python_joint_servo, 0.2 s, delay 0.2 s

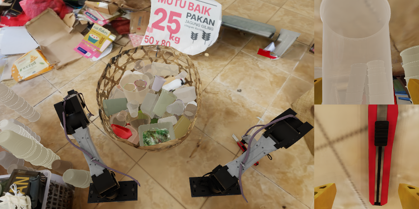R joints -60 134 60 -18 -2 -85, 166 -490 41, 2 6 -100, 42 -90 -5, 71. L joints 26 154 110 -43 -39 103, 386 533 96, -25 59 -77, -95 -28 9, 93. Camera -144 14 1089, 54 -1 -84, -5 -100 -3
right.servo_j([-1.043, 2.341, 1.044, -0.322, -0.042, -1.482])
right.gripper.move(0.071)
left.servo_j([0.461, 2.688, 1.918, -0.752, -0.683, 1.795])
left.gripper.move(0.093)

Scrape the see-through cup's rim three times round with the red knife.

right.servo_j([-1.042, 2.187, 1.076, -0.465, -0.039, -1.482])
right.gripper.move(0.072)
left.servo_j([0.460, 2.524, 1.980, -0.900, -0.688, 1.794])
left.gripper.move(0.094)
